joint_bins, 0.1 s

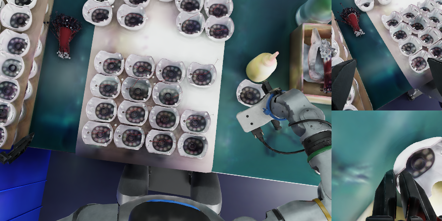R joints -83 -73 90 6 5 -13 57, 298 -202 62, 12 9 -99, 78 61 15, 6. L joints 51 70 90 -6 -40 49 -84, 163 344 225, 72 -39 -58, -46 -89 3, 82. Camera 146 26 853, 14 2 -99, 13 -99 0

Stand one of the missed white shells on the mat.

129 129 128 130 127 128 126 0 128 128 128 128 128 128 128 255
